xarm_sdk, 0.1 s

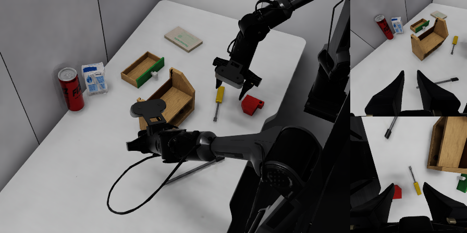R 242 -100 116, 11 19 -98, 99 -7 10, 64. L 340 192 174, 54 -43 -72, -70 -71 -10, 29. Camera -14 731 1023, 30 -57 -77, -89 -46 0
right.set_servo_cartesian([241.5, -100.1, 116.5, 174.2, -11.1, 87.0])
right.set_gripper_position(546)
left.set_servo_cartesian([339.5, 192.5, 173.6, -171.8, -43.5, -50.4])
left.set_gripper_position(250)

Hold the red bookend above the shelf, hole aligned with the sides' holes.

right.set_servo_cartesian([223.9, -126.5, 93.1, 175.3, -6.3, 85.9])
right.set_gripper_position(557)
left.set_servo_cartesian([334.9, 194.2, 171.5, -175.3, -43.4, -57.0])
left.set_gripper_position(259)
